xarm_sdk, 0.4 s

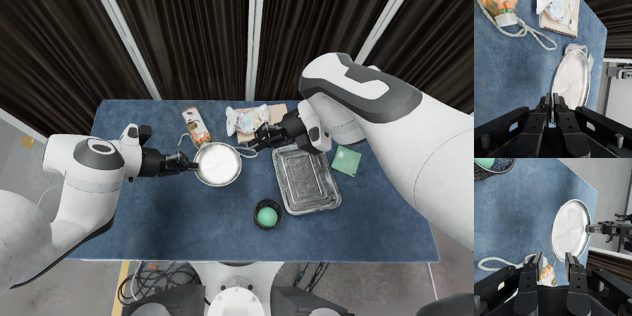R 488 -48 220, -15 75 -65, -12 64 76, 30. L 433 135 188, 16 -74 -65, 13 -64 76, 3. Camera 187 -10 854, 38 2 -92, 2 -100 -2
right.set_servo_cartesian([487.8, -47.7, 219.5, 130.4, -0.4, -168.7])
right.set_gripper_position(298)
left.set_servo_cartesian([433.2, 134.8, 187.5, 130.8, -0.5, 12.0])
left.set_gripper_position(31)

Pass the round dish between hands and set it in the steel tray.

right.set_servo_cartesian([487.4, -47.1, 219.9, 130.5, -0.1, -168.5])
right.set_gripper_position(300)
left.set_servo_cartesian([435.6, 135.2, 185.5, 130.5, -0.3, 11.8])
left.set_gripper_position(2)
